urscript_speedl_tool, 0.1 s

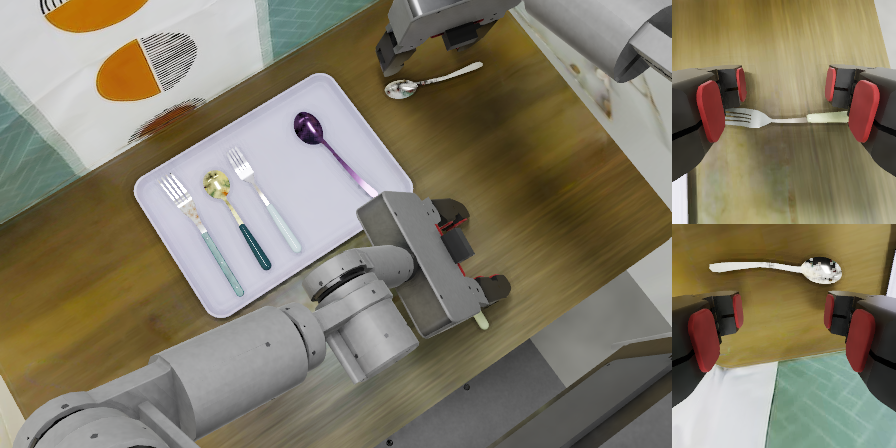R 145 978 539, -8 97 21, -94 0 -34, 106. L 213 1005 211, 48 85 23, 41 1 -91, 106. Camera 1032, 0 97 25, 100 0 0

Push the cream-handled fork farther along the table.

speedl(in_tool([0.000, 0.000, 0.000, 0.00, 0.00, 0.00]), a=5) # right
rq_move(0) # right
speedl(in_tool([-0.014, 0.004, -0.003, 0.00, 0.00, 0.00]), a=5) # left
rq_move(0) # left
